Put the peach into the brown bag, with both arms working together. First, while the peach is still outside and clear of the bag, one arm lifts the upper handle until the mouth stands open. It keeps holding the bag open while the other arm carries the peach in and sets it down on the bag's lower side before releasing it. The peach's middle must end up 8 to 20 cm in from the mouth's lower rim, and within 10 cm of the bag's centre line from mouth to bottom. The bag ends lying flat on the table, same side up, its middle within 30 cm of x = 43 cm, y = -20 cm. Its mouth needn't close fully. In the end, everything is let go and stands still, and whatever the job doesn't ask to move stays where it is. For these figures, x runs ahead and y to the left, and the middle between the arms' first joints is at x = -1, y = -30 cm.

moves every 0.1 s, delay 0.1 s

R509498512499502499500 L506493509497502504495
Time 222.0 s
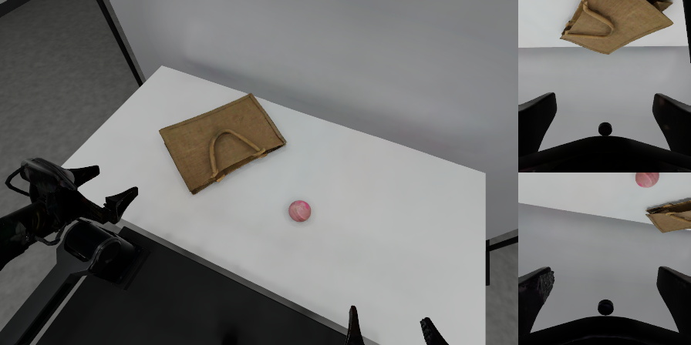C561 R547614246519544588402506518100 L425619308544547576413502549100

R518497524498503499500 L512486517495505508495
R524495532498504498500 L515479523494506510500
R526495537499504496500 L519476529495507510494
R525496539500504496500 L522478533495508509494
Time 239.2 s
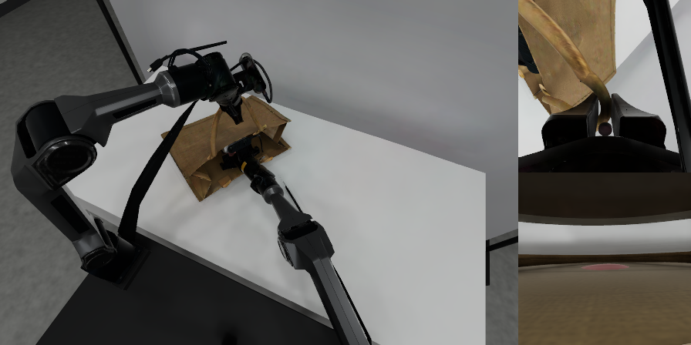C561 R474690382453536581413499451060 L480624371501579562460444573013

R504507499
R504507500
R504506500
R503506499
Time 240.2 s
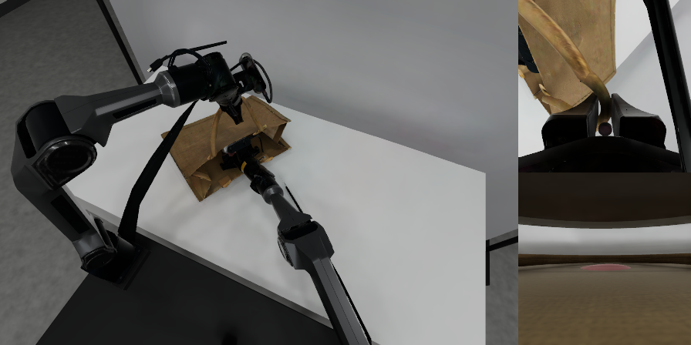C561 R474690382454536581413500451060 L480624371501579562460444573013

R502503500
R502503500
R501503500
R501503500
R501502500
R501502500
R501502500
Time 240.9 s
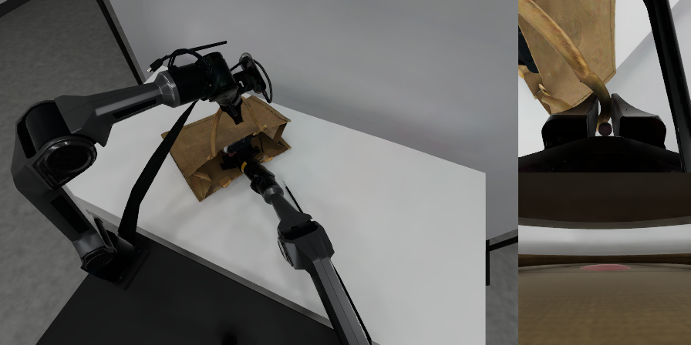C561 R474690382454536581413500450060 L480624371501579562460444573013

R501502500
R501502500
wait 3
R500501500499500500528
R500501500499500500528
R500498500500501501516
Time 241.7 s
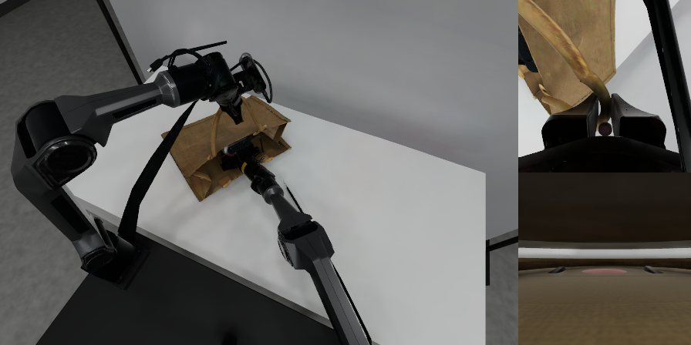C561 R474691382454537581413500450079 L480624371501579562460444573013

R498498499
R497499499
R497499499
R497499499
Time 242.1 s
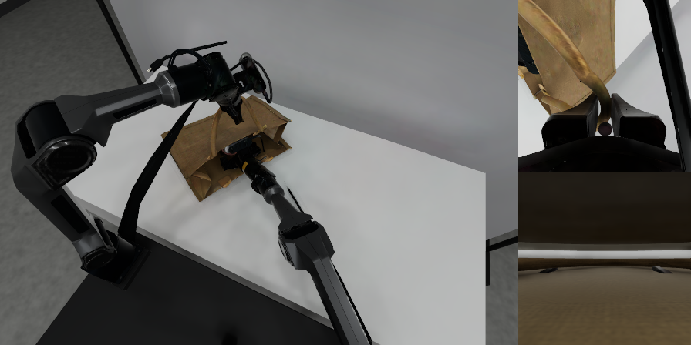C561 R475691382455536581413500451087 L480624371501579562460444573013

R499493495
R502487491
R509484480
R514481472
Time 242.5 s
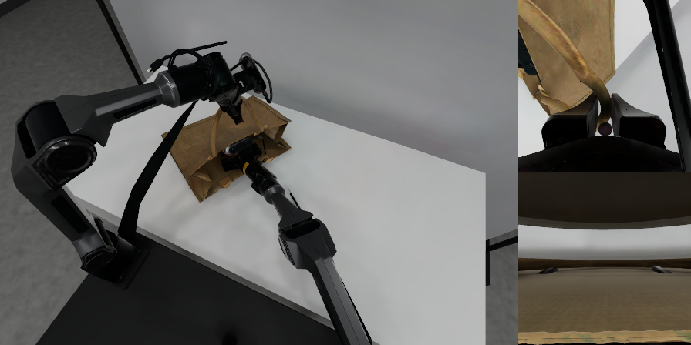C561 R477691378456540580413500452087 L480624371501579562460444573013

R515478473503499502500
R517475474504500503500
R518473473504500503500
R518471474505500503500
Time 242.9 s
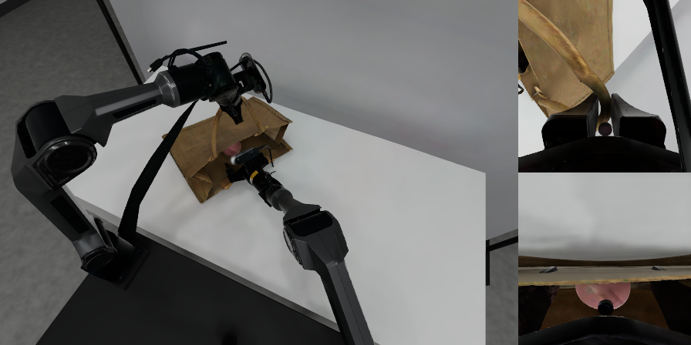C561 R482691367455543578413500450087 L480624371501579562460444573013

R519467474506500503500
R519465474507500503500
R518462475508500503500
R517458476508500503500
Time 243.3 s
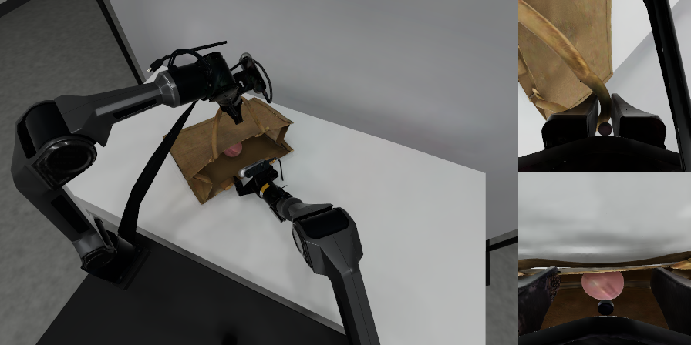C561 R490690354456546577413498451087 L480624371501579562460444573013

R516454478509500503500
R513448484511499504500
R507449495513499504500
R504452499513499504500
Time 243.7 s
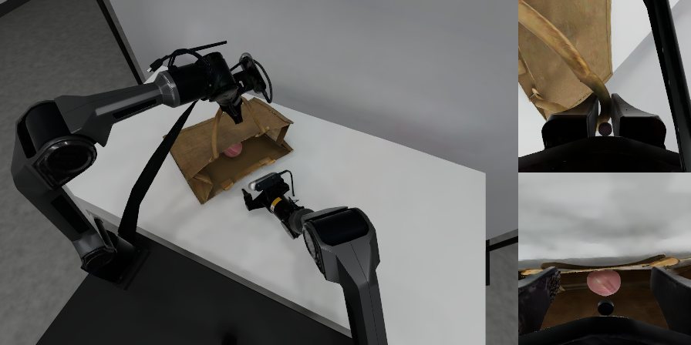C561 R497687341457550575412496452087 L480624371501579562460444573013

R503454499512499503500
R502455500512499503500
R502456502512499503500
R500458505512498503500
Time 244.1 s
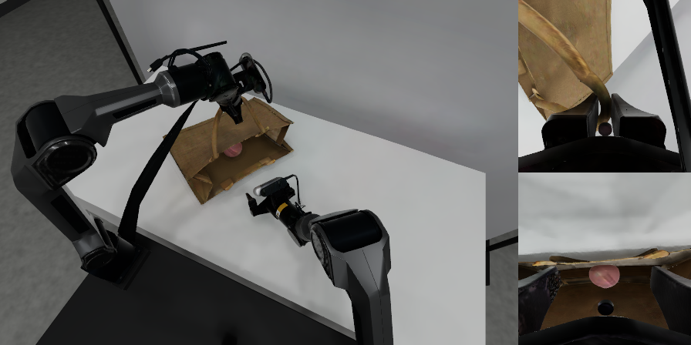C561 R500684336457550576412497453087 L480624371501579562460444573013

R499460507512498503500
R498461508512498503500
R497461508512498503500
R497461508512498503500
